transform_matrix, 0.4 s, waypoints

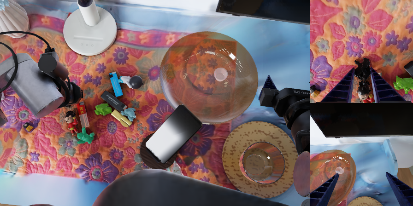R 434 -219 227, 80 12 -59, 14 -99 -2, 103. L 306 318 16, 19 8 -98, 41 -91 1, 35. Camera 141 16 878, 25 7 -97, 26 -97 0
right matrix: 0.590 0.137 0.796 0.434 0.066 -0.990 0.122 -0.219 0.805 -0.019 -0.593 0.227; gripper: 0.103
left matrix: 0.894 0.408 0.187 0.306 0.401 -0.913 0.077 0.318 0.202 0.006 -0.979 0.016; gripper: 0.035

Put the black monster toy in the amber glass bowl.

left matrix: 0.894 0.408 0.187 0.306 0.401 -0.913 0.077 0.317 0.202 0.006 -0.979 0.025; gripper: 0.000
